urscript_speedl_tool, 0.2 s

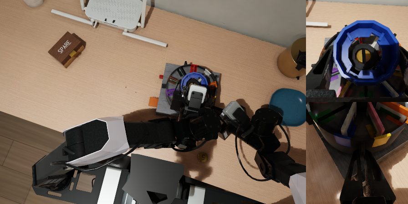R 189 833 162, -63 50 60, 69 0 72, 6. L 120 769 221, 20 41 89, 97 1 -23, 79. Camera 929, 0 98 22, 100 0 0

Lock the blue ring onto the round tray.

speedl(in_tool([0.000, 0.000, 0.000, 0.00, 0.00, 0.00]), a=5) # right
rq_move(255) # right
speedl(in_tool([-0.038, -0.005, 0.008, 0.00, -0.01, 0.02]), a=5) # left
rq_move(152) # left
